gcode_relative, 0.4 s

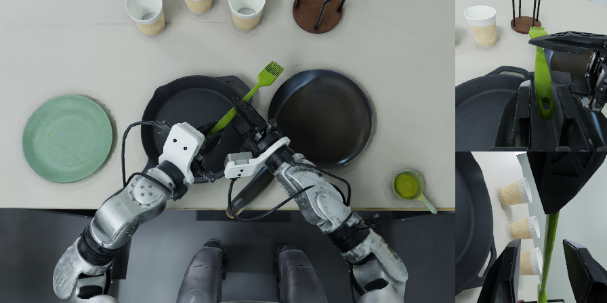R 378 17 126, 76 65 -7, 23 -16 96, 34. L 338 48 145, 73 -59 -36, -61 -79 6, 13. Camera 149 8 865, 20 3 -98, 0 -100 -3

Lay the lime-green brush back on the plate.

T1 G91 G1 X-4.2 Y-4.6 Z0.7 A0.1 B0.0 C0.1 S34.4
T2 G91 G1 X-0.5 Y-0.3 Z0.0 A0.0 B0.0 C0.0 S0.0
